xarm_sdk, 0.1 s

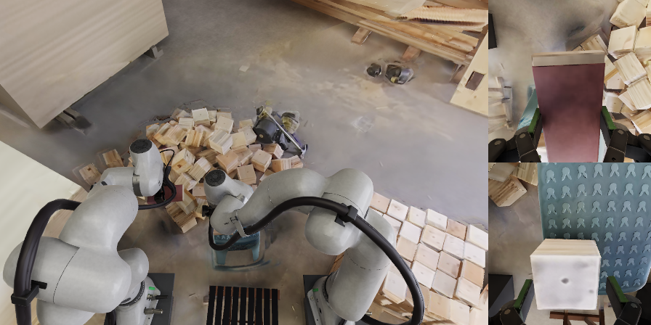R 297 61 79, 1 -1 -100, 13 -99 1, 90. L 357 298 164, 0 0 -100, 99 11 0, 71. Camera -180 -15 1244, 54 -1 -84, 0 -100 2
right.set_servo_cartesian([296.6, 61.0, 79.2, 179.4, -0.8, 7.2])
right.set_gripper_position(846)
left.set_servo_cartesian([356.9, 297.8, 163.9, 179.9, -0.1, 96.3])
left.set_gripper_position(668)

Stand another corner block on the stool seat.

right.set_servo_cartesian([303.5, 17.6, 93.2, 179.5, -0.4, 10.6])
right.set_gripper_position(850)
left.set_gripper_position(289)
